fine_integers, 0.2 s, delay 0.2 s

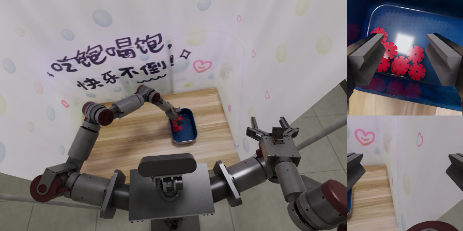R 144 -366 569, 88 -24 -42, -19 -97 17, 82. L 417 -90 95, 11 -38 -92, -97 -26 -1, 44. Camera -141 -13 1171, 48 -3 -88, -9 -100 -1
14422,-36610,56948,24562,-1043,15369,8220,41660,-9034,9483,22695,-17427,4709,4422

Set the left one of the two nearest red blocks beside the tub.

14421,-36623,56948,24559,-1043,15369,8220,38833,-7305,5042,22859,-18728,3217,2189
